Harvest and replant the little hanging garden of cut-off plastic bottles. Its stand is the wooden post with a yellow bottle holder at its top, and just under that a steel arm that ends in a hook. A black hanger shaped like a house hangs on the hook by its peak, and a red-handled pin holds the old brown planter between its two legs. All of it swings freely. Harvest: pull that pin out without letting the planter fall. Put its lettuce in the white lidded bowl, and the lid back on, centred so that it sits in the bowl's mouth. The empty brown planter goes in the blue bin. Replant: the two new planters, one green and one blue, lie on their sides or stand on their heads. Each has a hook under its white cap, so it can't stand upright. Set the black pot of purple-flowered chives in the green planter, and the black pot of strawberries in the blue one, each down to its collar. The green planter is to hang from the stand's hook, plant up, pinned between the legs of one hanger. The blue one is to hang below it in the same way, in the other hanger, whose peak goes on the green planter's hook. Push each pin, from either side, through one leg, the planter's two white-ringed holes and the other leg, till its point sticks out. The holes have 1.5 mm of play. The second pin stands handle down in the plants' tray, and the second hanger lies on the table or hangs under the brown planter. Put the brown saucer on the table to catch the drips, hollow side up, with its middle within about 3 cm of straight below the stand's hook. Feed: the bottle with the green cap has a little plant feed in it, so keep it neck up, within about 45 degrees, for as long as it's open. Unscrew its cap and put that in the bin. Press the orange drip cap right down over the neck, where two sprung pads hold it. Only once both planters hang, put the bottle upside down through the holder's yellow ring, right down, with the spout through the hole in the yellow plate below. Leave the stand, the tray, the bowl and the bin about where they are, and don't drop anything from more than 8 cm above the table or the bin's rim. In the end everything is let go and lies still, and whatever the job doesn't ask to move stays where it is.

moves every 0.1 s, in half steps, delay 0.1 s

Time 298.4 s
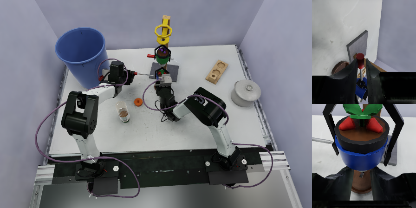C562 R504724404489504599599500511031 L463713410513560579505420560014

hold
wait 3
L500500498500502498490
L502500496498504498490
L504502496
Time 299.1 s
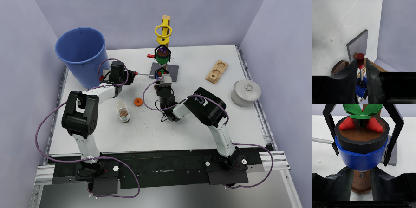C562 R504724404489504599599500511031 L464713410513560579505420560014

L506500496
L512500497500500500490
L516498497
L520498495
